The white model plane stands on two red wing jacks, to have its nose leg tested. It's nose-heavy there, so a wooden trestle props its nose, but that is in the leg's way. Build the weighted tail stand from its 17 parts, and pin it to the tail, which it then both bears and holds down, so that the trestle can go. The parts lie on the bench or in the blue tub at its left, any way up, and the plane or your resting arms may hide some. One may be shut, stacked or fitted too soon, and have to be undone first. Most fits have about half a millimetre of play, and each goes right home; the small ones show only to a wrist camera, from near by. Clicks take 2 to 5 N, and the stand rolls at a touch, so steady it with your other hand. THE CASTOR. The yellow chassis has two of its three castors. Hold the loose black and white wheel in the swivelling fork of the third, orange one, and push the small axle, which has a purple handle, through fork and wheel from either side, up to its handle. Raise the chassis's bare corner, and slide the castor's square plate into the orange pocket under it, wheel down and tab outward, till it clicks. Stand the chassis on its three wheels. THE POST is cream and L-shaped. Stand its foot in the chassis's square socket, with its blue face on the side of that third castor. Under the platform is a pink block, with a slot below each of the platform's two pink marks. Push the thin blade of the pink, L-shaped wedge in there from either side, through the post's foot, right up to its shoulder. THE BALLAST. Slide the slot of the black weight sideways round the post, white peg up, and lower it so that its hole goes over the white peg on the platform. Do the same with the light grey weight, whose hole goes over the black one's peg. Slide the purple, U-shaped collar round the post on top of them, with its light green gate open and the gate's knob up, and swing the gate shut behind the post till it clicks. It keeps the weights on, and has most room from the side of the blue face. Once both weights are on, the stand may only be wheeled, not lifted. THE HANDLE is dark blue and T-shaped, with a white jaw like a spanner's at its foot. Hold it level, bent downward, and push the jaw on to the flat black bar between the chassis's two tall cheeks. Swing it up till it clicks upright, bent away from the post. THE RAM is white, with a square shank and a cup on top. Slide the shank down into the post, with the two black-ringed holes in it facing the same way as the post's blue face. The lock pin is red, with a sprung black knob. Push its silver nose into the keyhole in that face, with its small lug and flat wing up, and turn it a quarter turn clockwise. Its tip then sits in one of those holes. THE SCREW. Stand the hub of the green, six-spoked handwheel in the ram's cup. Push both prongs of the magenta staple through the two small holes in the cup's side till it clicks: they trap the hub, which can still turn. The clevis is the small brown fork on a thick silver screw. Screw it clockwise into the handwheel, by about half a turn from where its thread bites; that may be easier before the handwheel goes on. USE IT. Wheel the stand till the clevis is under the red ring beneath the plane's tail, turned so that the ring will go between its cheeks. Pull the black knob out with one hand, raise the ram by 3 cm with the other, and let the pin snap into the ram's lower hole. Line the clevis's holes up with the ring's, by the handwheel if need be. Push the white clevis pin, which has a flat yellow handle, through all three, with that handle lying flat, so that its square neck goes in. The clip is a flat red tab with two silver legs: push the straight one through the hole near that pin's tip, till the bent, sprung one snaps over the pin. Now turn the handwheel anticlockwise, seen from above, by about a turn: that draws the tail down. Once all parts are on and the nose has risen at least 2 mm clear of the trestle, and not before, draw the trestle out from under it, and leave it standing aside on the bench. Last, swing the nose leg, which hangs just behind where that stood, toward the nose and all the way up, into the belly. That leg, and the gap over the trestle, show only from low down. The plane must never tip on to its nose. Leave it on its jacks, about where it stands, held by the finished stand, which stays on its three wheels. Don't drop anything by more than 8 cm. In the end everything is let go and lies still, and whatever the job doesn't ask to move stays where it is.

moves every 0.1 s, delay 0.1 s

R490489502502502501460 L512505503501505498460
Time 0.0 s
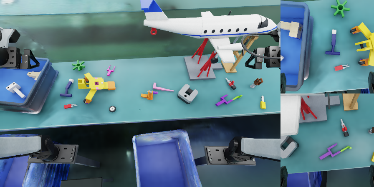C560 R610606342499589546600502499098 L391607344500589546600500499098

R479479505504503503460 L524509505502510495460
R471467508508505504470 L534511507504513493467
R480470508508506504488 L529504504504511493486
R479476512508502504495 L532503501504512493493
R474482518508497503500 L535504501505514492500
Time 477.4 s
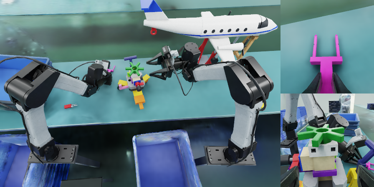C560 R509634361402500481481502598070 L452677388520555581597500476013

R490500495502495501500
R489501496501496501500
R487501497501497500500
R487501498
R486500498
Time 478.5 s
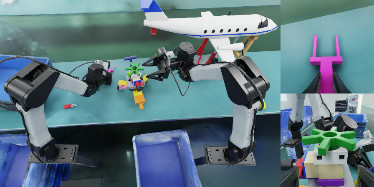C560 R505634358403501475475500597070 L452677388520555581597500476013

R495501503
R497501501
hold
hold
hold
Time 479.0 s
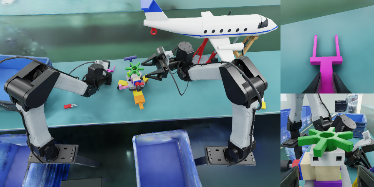C560 R504634358403501475475500597070 L452677388520555581597500476013

R497500499 L499488497498501500490
R493500498 L497477494496501501490
R491500497 L492469484495505500490
R492500498 L489463479496508498490
R494500499 L488463477497510496490
R493500499 L497472475497517499490
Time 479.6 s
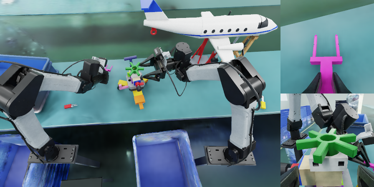C560 R501634357403501475475500597070 L449669383520562576597500475013

R491500499 L508480475497524501490
R490500498 L514483473498529502490
R491500498 L517481473499531501490
R493500499 L517476472500531499490
R494500500 L518473471501532498490
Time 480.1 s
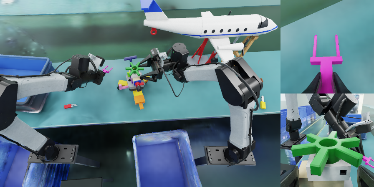C560 R497634356403501475475500597070 L449662374537568564587499451013

R497500500 L519467472503532496490
L520462472506532495490
R500500500500501500481 L520456472508532493490
R500500500500500500481 L518454470508532492490
R500500500500500500476 L516453468509532490490
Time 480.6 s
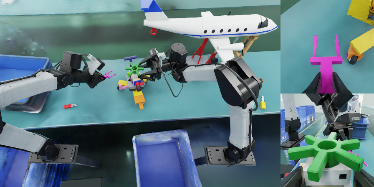C560 R496635356403501475475500597056 L453654362557569545566495425013

R500500500500500500484 L515452467510531489490
R500500500500500500489 L513462476509524490490
R500500500500500500489 L512460477511522490490
R500500500500500500489 L510459475510521490490
L508464480509517491490
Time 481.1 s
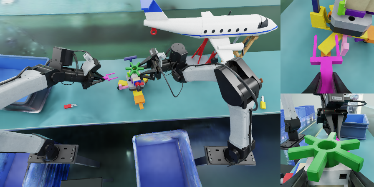C560 R496635356403501475475500597048 L456643352573562530542494409013

L517467488511515490490
L523476492509513492490
L526480493507512493490
L524483493506511494490
L521490497504508495490
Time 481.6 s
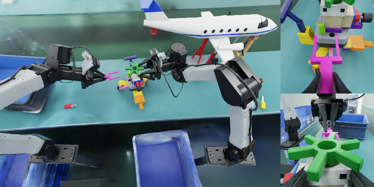C560 R496635356403501475475500597048 L461635349580554525530500404013

L518496499502506496490
L517497500501504497490
L515497500500503497490
L514496502500502497490
L513497503
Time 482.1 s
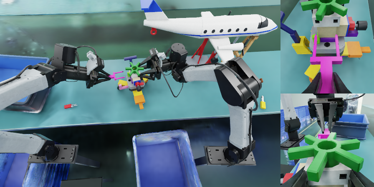C560 R496635356403501475475500597048 L466634348583552522525501403013

L513498503
L510497503
L507497502
L506496502
L506496501
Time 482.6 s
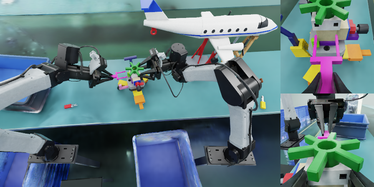C560 R496635356403501475475500597048 L468635349583552522525500403013

L505496501
L505496501
L504497501
L503498500
L502499499
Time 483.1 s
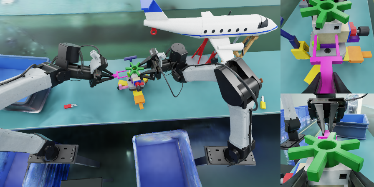C560 R496635356403501475475500597048 L469634350583551522525501403013

L501499499
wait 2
L504499499
L507499500499500500490
L507500500
L504500501
L502501502
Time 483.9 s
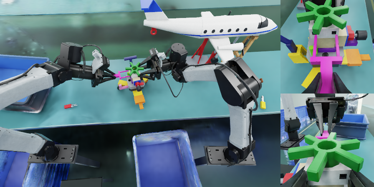C560 R496635356403501475475500597048 L472634349584550521524500403013

L502501503
L501501503
L500502503
L499501503
L499501503
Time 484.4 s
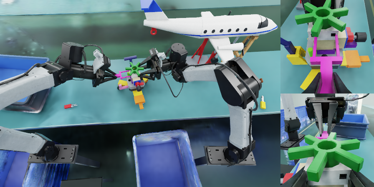C560 R496635356403501475475500597048 L473633349584550520523500403013

L499501503
L499502503
L498502502
L499501502
hold
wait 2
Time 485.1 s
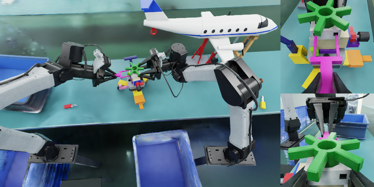C560 R496635356403501475475500597048 L472634350583551522525501403013

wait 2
L501500500500500499508
hold
L501501499
L502502499
L502502499
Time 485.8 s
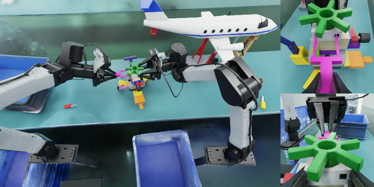C560 R496635356403501475475500597048 L473633350584550522525501403014

L503502500
L503501500
L503501501
L503500501
L503500501
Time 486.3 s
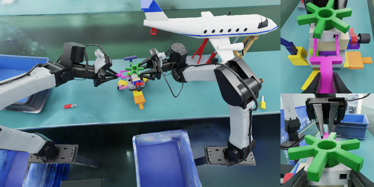C560 R496635356403501475475500597048 L474634350584550522525500403014

L505499501
L506500502
L506500502
L506500502
L504499501
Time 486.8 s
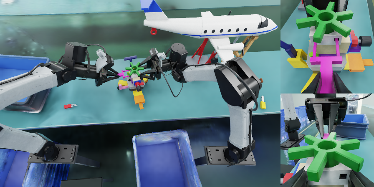C560 R496635356403501475475500597048 L475634351584550522525500403014

L502500501
hold
hold
L504500501
L507500502
L509500502
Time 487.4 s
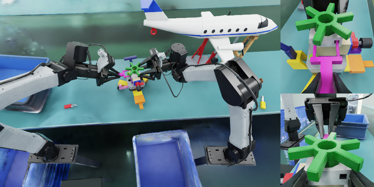C560 R496635356403501475475500597048 L477634351584550522525500403014

L510500502
L510500503
L510500502
R499500498 L511498502
R498500496500499501490 L511496502501500499500
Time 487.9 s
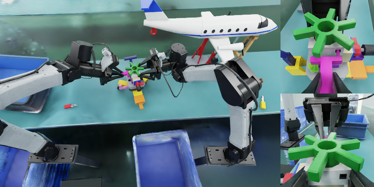C560 R496635356403501475475500597048 L481634352584550522525501403014

R497500495 L511495501
R496500494 L510494501502501498500
R493500491499497500490 L511490500503502496500
R491500488499497500490 L514486500504504495500
R490500486500496500490 L513486499504504495500
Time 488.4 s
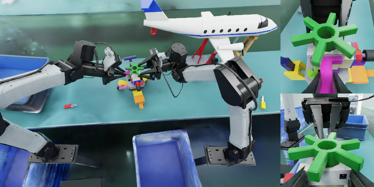C560 R496634357403500476476499597048 L483634353584550523525501403014

R489500486500496500490 L512486498504504496500
R489500486500496500490 L512486497504504496500
R491500488500497500490 L510489498503503497500
R493500490 L508491498502502497500
R495500492500498500490 L506493499501502498500
R497500495 L504495499500501499500
R499500497499499500490 L502497500500500500500
R499500498 L501498500
R499500498 L501498500
R499500498 L501498500
R499500498 L501498500
R499500498 L501498500
R499500498 L501498500
R499500498 L501498500
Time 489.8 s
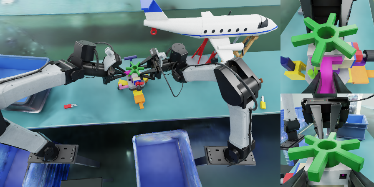C560 R496634357403500476476500597048 L483634353584550523525501403014

R499500498 L501497500
L501498500
L501498500
L501498500
L501498500
L501498500
L501498500
R500500499 L500499500500500500490
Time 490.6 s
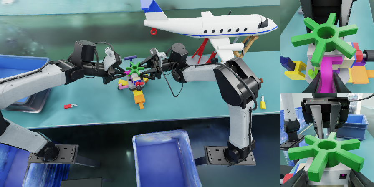C560 R496634357403500476476500597048 L483634353584550523526501403014

R500500500 L499500500
L499500500500500500512
L499500500500500500512
L499500500500500500509
R502500501 L497505499
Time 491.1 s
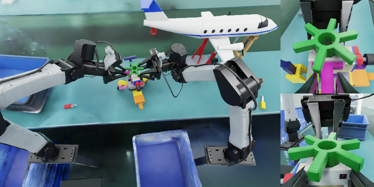C560 R496634356403500475475500597048 L484632353584549523525502403023

R503500503 L497506499
R503500503 L497506499
R503500503 L497506499499500501522
R503500503 L497506499499500501522
R503500503 L497505499499500501510
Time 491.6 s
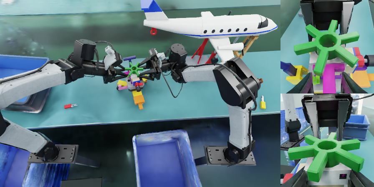C560 R495634356403500475475500597048 L484632353584549523525502403040

R502500502 L497505498
L498505498
L499505498
L499503498
L499502499
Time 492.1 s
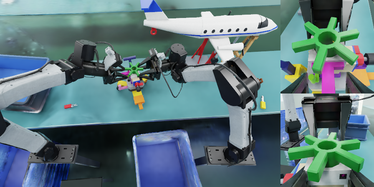C560 R495634356403500475475500597048 L483633353584550522525501403045

R501500500500500500514 L489495496
L478489493499500500500
R501500501500501500509 L470481491
L469469492504501497500
L480469496506502496500
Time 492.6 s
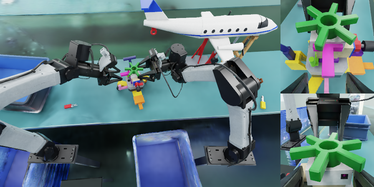C560 R495634356403500474474500597060 L476633351582553522527497404045

L490476499505502496500
R513500504 L506487511504501493460
R525500506 L517492523505499489460
R526501505499500500500 L517498523502499490478
R529501501 L509508511495499496500
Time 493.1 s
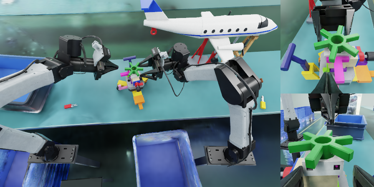C560 R500635359403500477477499597060 L476625356587542527527505404000

R530498498 L504505502495500498500
R526501493493499496500 L502498501
R520500489489500494500 L502498501
R515497479487502493500 L502499501
R514494475487504492500 L502499501
